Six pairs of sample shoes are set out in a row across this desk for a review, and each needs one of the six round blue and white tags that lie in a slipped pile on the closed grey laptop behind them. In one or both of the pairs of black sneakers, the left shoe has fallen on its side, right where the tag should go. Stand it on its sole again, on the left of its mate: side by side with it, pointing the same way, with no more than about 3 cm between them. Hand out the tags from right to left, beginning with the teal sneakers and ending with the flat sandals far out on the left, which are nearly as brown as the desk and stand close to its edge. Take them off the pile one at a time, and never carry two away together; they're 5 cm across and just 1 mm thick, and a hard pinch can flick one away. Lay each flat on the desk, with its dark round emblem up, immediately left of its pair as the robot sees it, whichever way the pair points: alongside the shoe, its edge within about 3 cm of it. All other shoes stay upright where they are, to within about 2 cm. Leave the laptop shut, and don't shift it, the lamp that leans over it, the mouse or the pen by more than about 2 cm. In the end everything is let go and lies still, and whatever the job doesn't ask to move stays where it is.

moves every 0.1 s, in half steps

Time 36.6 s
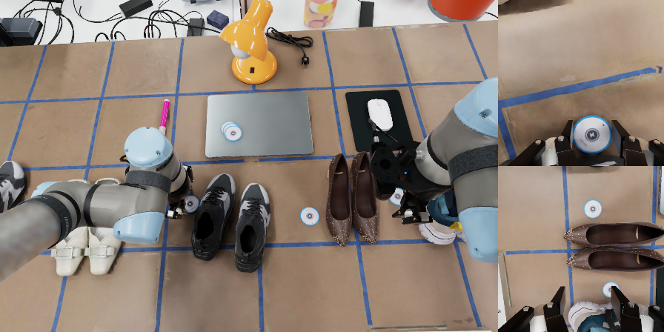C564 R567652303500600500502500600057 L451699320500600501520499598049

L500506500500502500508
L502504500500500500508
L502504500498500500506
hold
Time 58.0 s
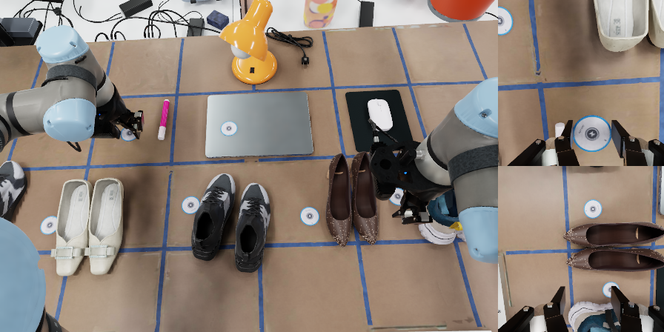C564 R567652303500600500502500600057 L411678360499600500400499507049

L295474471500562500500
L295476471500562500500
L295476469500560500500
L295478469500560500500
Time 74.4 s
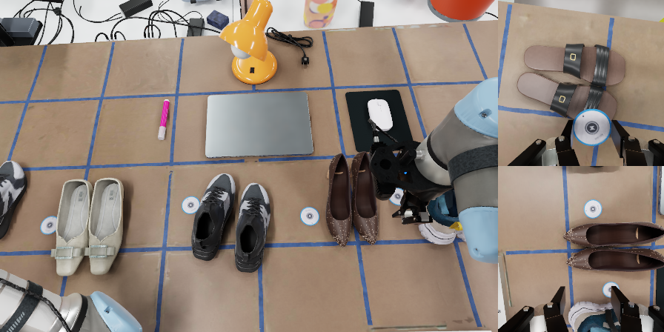C564 R567652303500600500502500600057 L251671339483599499484498599048

L277546463498528504500
L281562463498528504500
L303588465498526504500
L325610468498524504500
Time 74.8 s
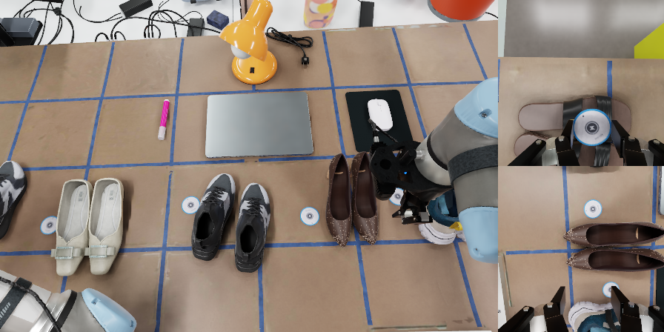C564 R567652303500600500502500600057 L221678335481598501497499600048

L365624475498522504500
L396632480498518502500
L434614486498514502500
L460592493500508502500
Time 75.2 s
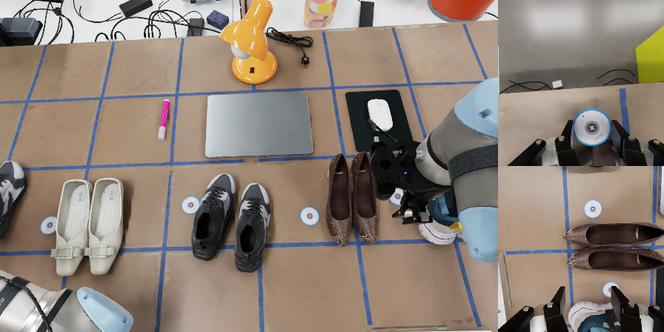C564 R567652303500600500502500600057 L208691332480598501504500600048

L478564495
L488540498
L494524500500502500509
L498516500500500498509
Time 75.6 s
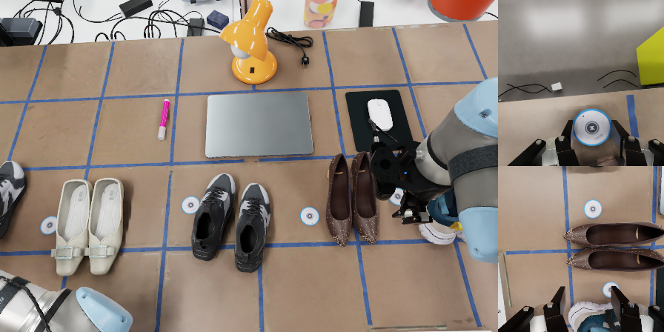C564 R567652303500600500502500600057 L206697332479598502506500600048

L500512500500500498509
L500508500500500500509
L500506500500500500506
L500506500
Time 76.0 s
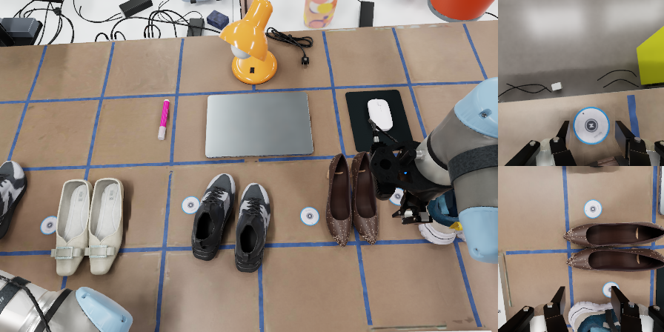C564 R567652303500600500502500600057 L206698332479598502506500600057

L500506500
hold
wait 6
L502490500
L504476500
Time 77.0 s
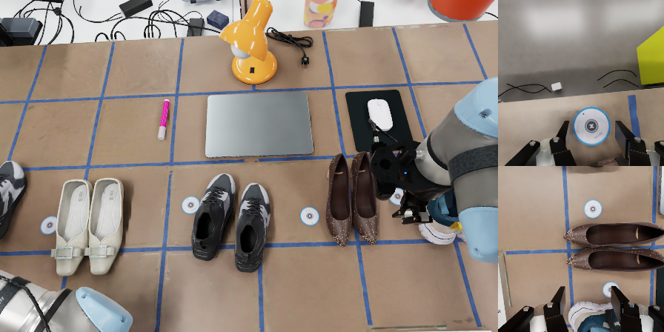C564 R567652303500600500502500600057 L206699332479598502506500600057

L506448498
L510422498
L518400490
L526392483
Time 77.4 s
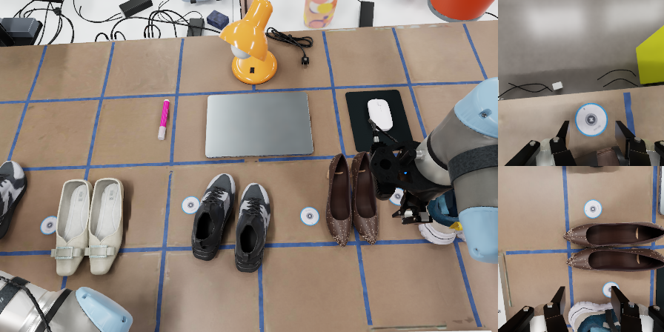C564 R567652303500600500502500600057 L206693331480598501506500600057

L543384469
L555380459
L553394457
L547412463
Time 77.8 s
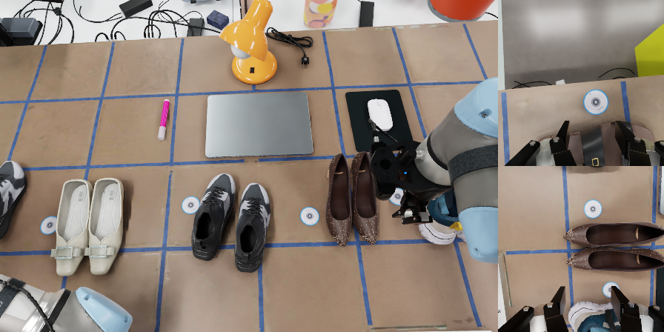C564 R567652303500600500502500600057 L212680328480598501506500600057

L533438475
L520460484
L512474490
L506484496
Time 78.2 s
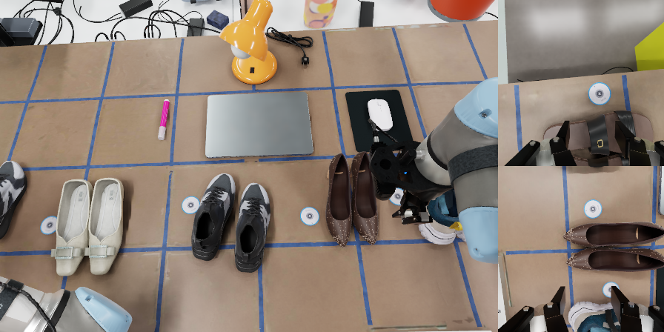C564 R567652303500600500502500600057 L215674325480598501506500600057

L502488498
L502490498
L500490500
L500490500
L500492500
L500492500
L500492500
L500492500
L500492500
L500492500
L500492500
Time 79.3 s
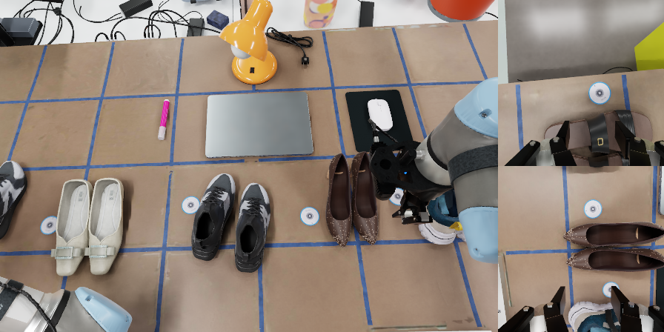C564 R567652303500600500502500600057 L216673324479598502506500600057

L500496500
hold
hold
hold
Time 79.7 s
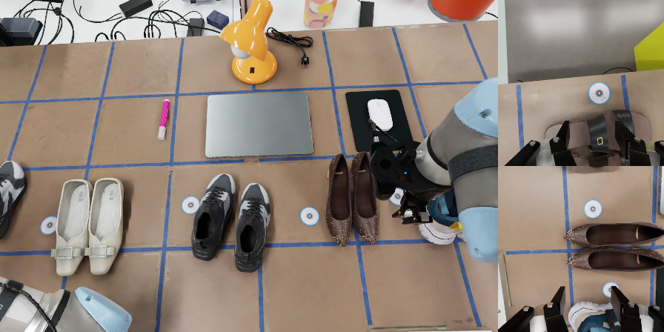C564 R567652303500600500502500600057 L216673324479598502506500600057

hold
hold
hold
hold
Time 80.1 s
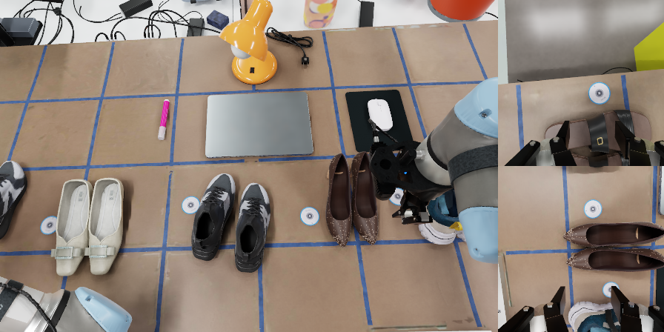C564 R567652303500600500502500600057 L216673324479598502506500600057

hold
hold
hold
hold
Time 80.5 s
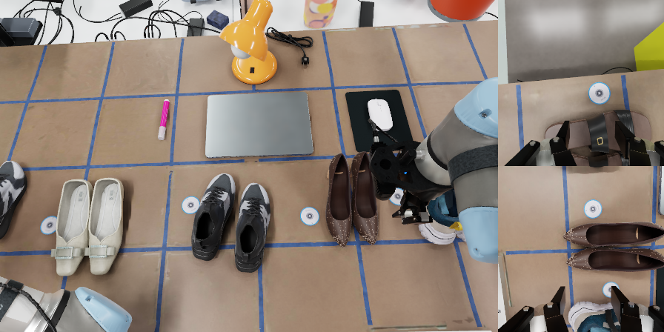C564 R567652303500600500502500600057 L216673324479598502506500600057

hold
hold
hold
hold
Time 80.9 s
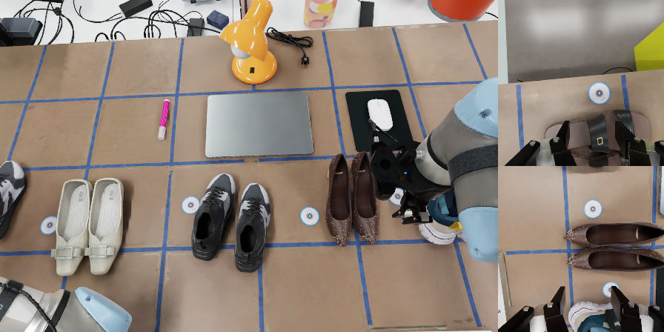C564 R567652303500600500502500600057 L216673324479598502506500600057

done
